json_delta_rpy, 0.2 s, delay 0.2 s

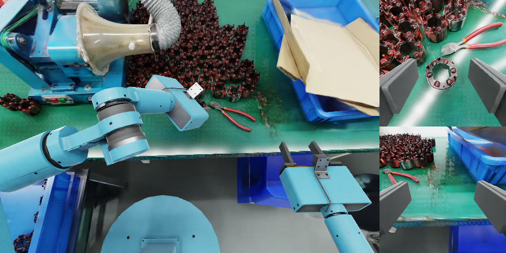R 373 -417 82, 92 1 -38, 1 -100 0, 72. L 514 -162 70, 40 -51 -76, -79 -62 -1, 57. Camera 248 -126 550, 37 -2 -93, -2 -100 1

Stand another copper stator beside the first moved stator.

{"left": {"position": {"x": -13.4, "y": 45.5, "z": 4.3}, "rotation": {"roll": 0.1, "pitch": -0.2, "yaw": -3.6}, "grip": 0.78}}
